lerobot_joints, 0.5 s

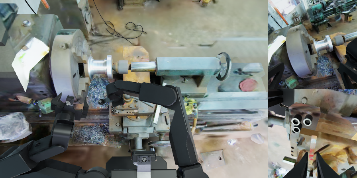R joints -105 -12 118 -65 -110 35 81, 423 105 1162, -3 -22 -97, 98 20 -8, 15. L joints 101 -76 -58 141 68 45 -81, 344 298 1449, 94 -2 -33, -12 -95 -29, 100. Camera 35 51 2188, 42 -2 -91, -3 -100 1
{"right_j1.pos": -105.2, "right_j2.pos": -11.5, "right_j3.pos": 117.7, "right_j4.pos": -64.6, "right_j5.pos": -109.8, "right_j6.pos": 34.7, "right_j7.pos": 81.2, "right_grip.pos": 15, "left_j1.pos": 100.7, "left_j2.pos": -75.9, "left_j3.pos": -58.2, "left_j4.pos": 141.3, "left_j5.pos": 67.9, "left_j6.pos": 44.5, "left_j7.pos": -80.6, "left_grip.pos": 100}

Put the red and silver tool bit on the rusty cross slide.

{"right_j1.pos": -104.2, "right_j2.pos": -11.4, "right_j3.pos": 118.2, "right_j4.pos": -64.7, "right_j5.pos": -108.9, "right_j6.pos": 34.4, "right_j7.pos": 80.3, "right_grip.pos": 16, "left_j1.pos": 100.7, "left_j2.pos": -75.9, "left_j3.pos": -58.2, "left_j4.pos": 141.3, "left_j5.pos": 67.9, "left_j6.pos": 44.5, "left_j7.pos": -80.6, "left_grip.pos": 99}
